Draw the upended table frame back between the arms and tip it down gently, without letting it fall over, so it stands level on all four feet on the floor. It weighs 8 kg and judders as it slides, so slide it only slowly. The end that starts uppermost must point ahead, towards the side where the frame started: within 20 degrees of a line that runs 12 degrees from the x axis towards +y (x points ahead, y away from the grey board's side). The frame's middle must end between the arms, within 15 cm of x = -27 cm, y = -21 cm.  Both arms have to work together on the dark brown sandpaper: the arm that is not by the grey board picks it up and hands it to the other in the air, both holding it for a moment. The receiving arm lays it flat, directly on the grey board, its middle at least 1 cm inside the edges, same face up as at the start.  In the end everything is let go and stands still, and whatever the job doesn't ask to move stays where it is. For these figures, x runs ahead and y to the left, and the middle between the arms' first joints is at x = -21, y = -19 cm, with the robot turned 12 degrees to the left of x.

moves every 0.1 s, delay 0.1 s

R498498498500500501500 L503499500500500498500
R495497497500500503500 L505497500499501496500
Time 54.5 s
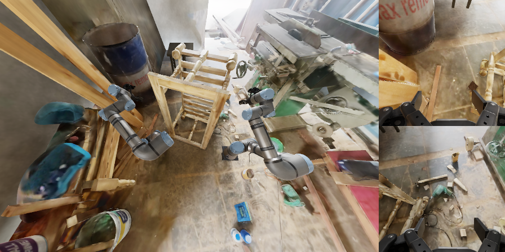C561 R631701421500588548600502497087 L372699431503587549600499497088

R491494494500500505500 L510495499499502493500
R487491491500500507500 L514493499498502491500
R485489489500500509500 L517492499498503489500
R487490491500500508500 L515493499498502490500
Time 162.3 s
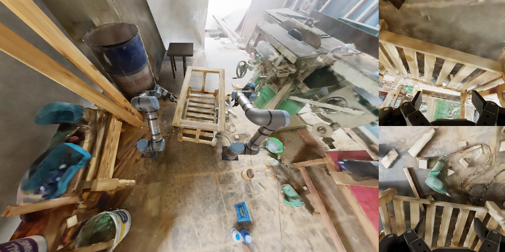C561 R629758469471596503499503400087 L457781505576564489497520598088

R499478490502502498500 L497507487499497504500
R498477490502502498500 L497507486499497504500
R497476490502502498500 L497508486499497504500
R497476489 L497508485499497504500
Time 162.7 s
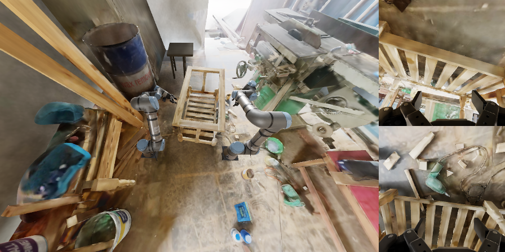C561 R629753466473596504498504400087 L456783502574566491494521598088

R497477489 L497508485500497504500
R495477489 L497508486500497504500
R493478489501501500500 L498508486500497504500
R492478490502501501500 L498508486500497504500
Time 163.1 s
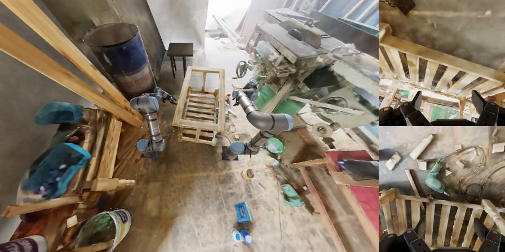C561 R629748464474597505497504400087 L455785499572569492491521597088

R491478490 L498509486500497504500
R490478490502501502500 L497509486499497504500
R489478489501501503500 L497509486499497504500
R489478489501501503500 L497509487499497504500
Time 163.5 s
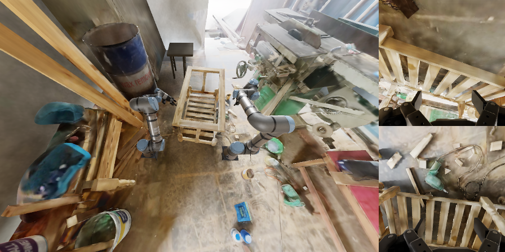C561 R627743461474596507496506400087 L454787495570571494488521597088

R489478489501501503500 L497509487500497504500
R488479489501501503500 L497509487500497504500
R487479489501501503500 L497509487500497505500
R487479489501501504500 L497510487500496505500
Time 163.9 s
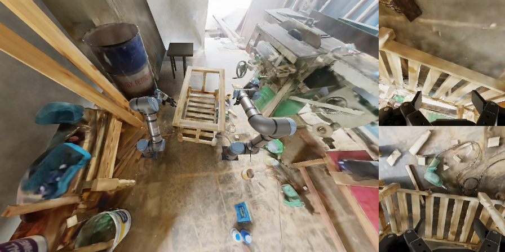C561 R624738459472596507495506400087 L454789492568573495485521597088

R486480489501501504500 L496510488500496505500
R486480489501501504500 L496511488500496504500
R486480489501501504500 L496511488500497504500
R486480489501501504500 L496511488500497504500
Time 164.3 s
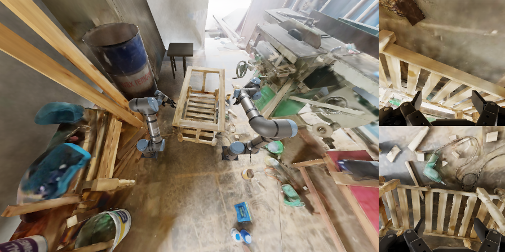C561 R621734456469595508494507400087 L453792489565576497481520596088

R486480489501500504500 L496510488500497504500
R489485491500500503500 L497508491500498503500
R489485491500500503500 L497508491500497503500
R488485491500500504500 L497508491500497503500
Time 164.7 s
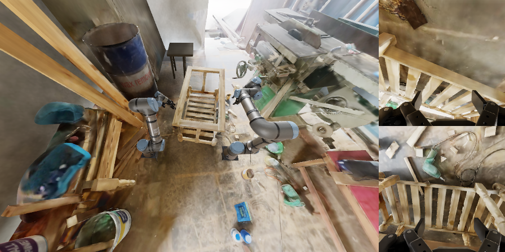C561 R618730453466594508494507400087 L452794487563578498478520595088

R487483491500500504500 L496509490500497504500
R485482491501501505500 L496510489500497504500
R485481490501501505500 L496510489500497504500
R484480490501501505500 L496511489500497504500
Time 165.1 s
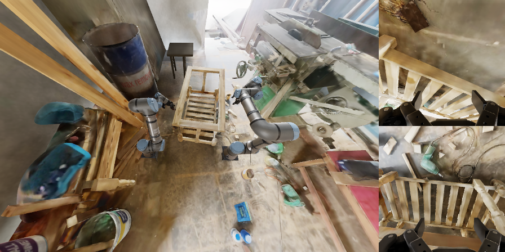C561 R616727451464593508494506400087 L451796485561579500475519595088

R484481489500500505500 L496511489500497504500
R484481489500500504500 L496511488500496504500
R488485491500500503500 L496508491500497503500
R488485492501500503500 L496508491500497503500
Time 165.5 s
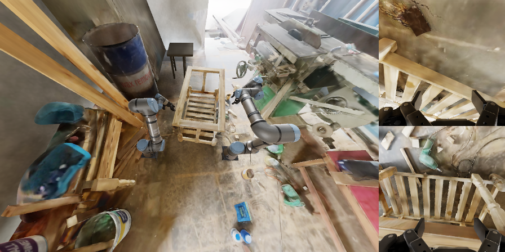C561 R612722449460591508493506400087 L450799482558581501472519594088

R487485492501500504500 L496508491500497503500
R486484491500500504500 L496509490500497504500
R485483490500500505500 L496510489500497504500
R484483489500500505500 L496510488500497504500
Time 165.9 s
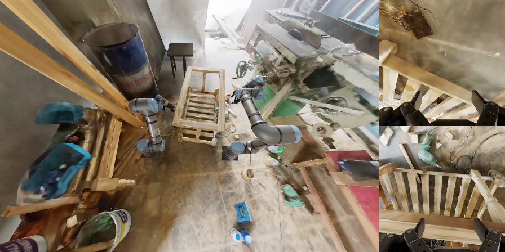C561 R609719447457590509493506400087 L449801479556583503469518593088

R484482489500500505500 L496510488500497504500
R483481489500500505500 L495510488500497504500
R483481489500500505500 L495510488500496504500
R487485492500500503500 L496508491500497503500
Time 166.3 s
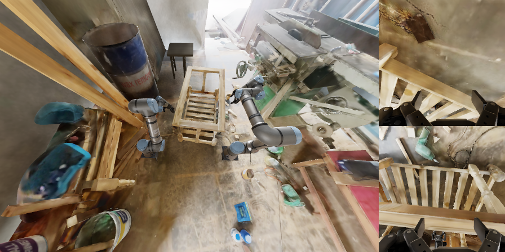C561 R605715444454588508493505400087 L448804477553585504466517593088

R487486492500500503500 L496508491500497503500
R486486492500500503500 L497508491500497503500
R485485491500500504500 L496508489500497504500
R483484490500500504500 L496508488500497504500
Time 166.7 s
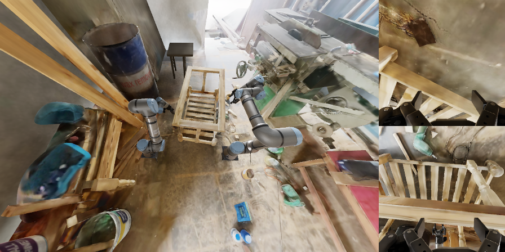C561 R602712442452587508493505400087 L447806474551586505463516592088

R483483489500500504500 L496509488500497504500
R482483489500500504500 L496509487500497504500
R482483489500500504500 L495509487500497504500
R482483489500500505500 L495509487500496504500
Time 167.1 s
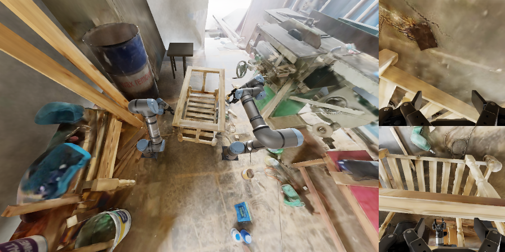C561 R598709440449586508493504400087 L446808472548587506461515591088

R486486491500500504500 L496507490500497503500
R485487492500500503500 L496507490500497503500
R485488492 L497507490500497503500
R483488491500500503500 L496507489500497503500
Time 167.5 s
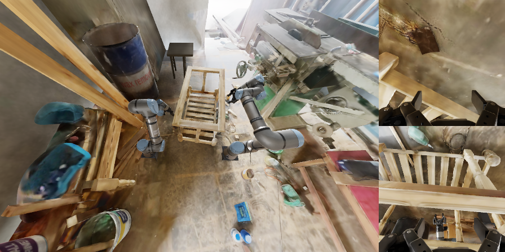C561 R594705437446584507493504400087 L445810469545589507457514589088

R481487491 L496507488500497504500
R480487490500499503500 L496507487500497504500
R479487490 L496508486500497504500
R479487490500499503500 L495508486500496504500
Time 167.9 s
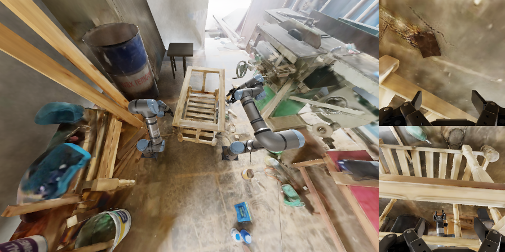C561 R590703435445583507493504400087 L444812466542590508455513588088

R479487491 L495508486500496504500
R479488492 L495508486500496504500
R478489493 L495507486500496504500
R477490493 L496507486500497504500
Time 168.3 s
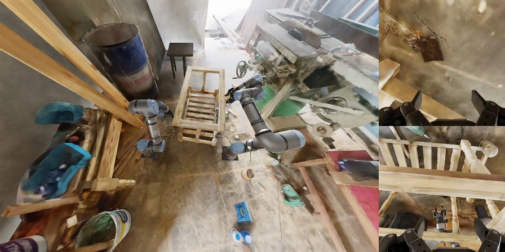C561 R585700433443582506493503400087 L442814463539592510452511587088

R476491494 L496507486500497504500
R476492494 L496507486500497504500
R476493495 L495507486500497504500
R476493495 L495507486500496504500
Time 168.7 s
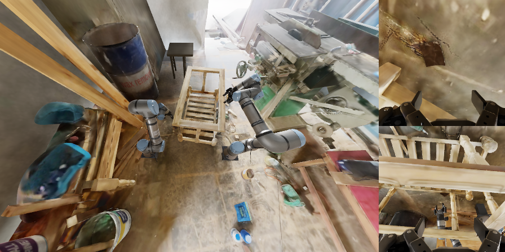C561 R580698432443582506493503400087 L442816460536593510449510586088

R476493495 L495507486500496504500
R476493495 L495507486500496503500
R476494496 L495507486500496503500
R476494496 L495507486500497503500
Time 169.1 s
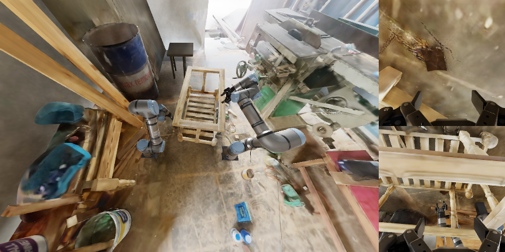C561 R574697431443582506493503400087 L440818456533594511446508584088

R475495497500499500500 L495507486500497504500
R475495497 L496507485500497504500
R475495497501499499500 L496507485500497504500
R475494498 L496507485501496504500
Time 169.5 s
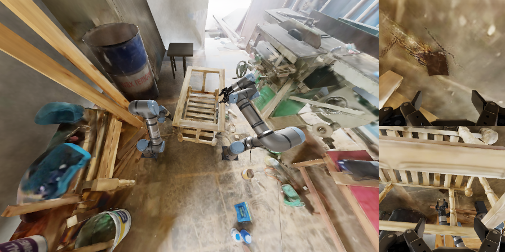C561 R569696430443582506494503400087 L439819453530595512444507583088

R475495498 L495507486501496504500
R481495499 L496505489501497503500
R481495498 L497505490500497502500
R480494497 L497506491500498502500
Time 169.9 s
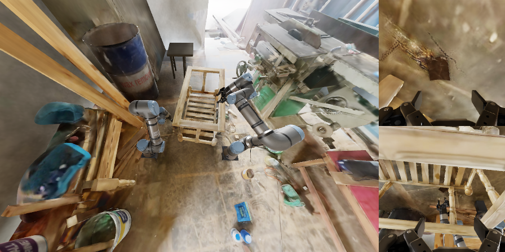C561 R563695429444582506495504400087 L438821450526596513441505581088

R479493496 L497507490500498502500
R477493495 L497508490500498502500
R476492495500500501500 L497509489500497503500
R476492494 L497509489500497503500
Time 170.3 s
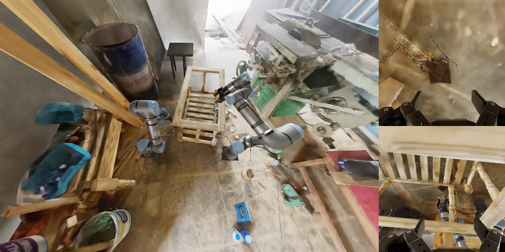C561 R558694428444583506495504400087 L437822447524596514440503580088

R476492494 L497509489500497503500
R477492495 L497509489500497503500
R482494496 L497507491
R483493495499500502500 L498507493
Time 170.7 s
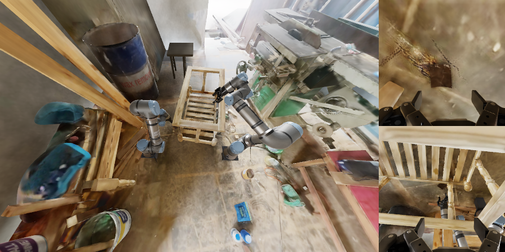C561 R552693427443582506495503400087 L437824445522596515438502578088

R485493494 L499507494
R485492494 L499507495
R486492493499499502500 L499507496
R487492493 L499507496500499501500
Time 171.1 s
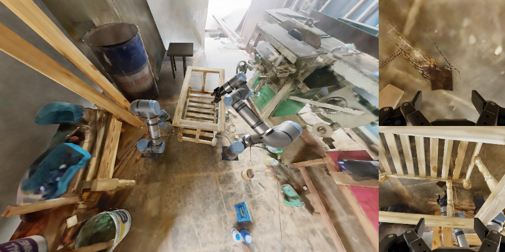C561 R549692426443582505495503400087 L436826444521597515437501577088

R488492494499499502500 L500507497
R489493494 L500506497
R490493495 L500506497
R491494495499499502500 L500505497
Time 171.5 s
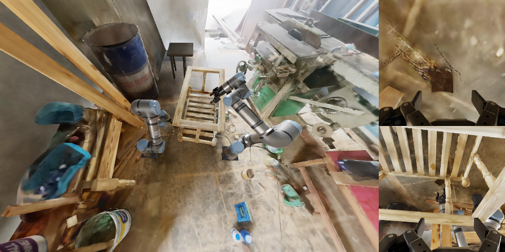C561 R546690425442581504495502400087 L436827443520597515436501577088

R491494496 L500505498
R492494496 L500504498
R493495496 L500504498
R494495497 L500504498
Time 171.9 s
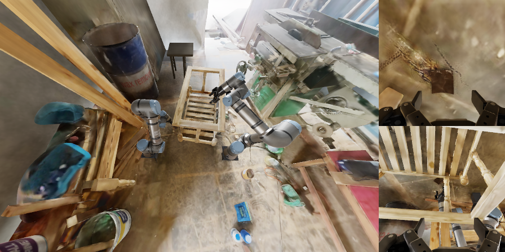C561 R544689423441581503496501400087 L436828442520597516436501577088

R495496498 L500503498
R496496498 L500503499
R496496498500500501500 L500503499
R496496498 L500503499
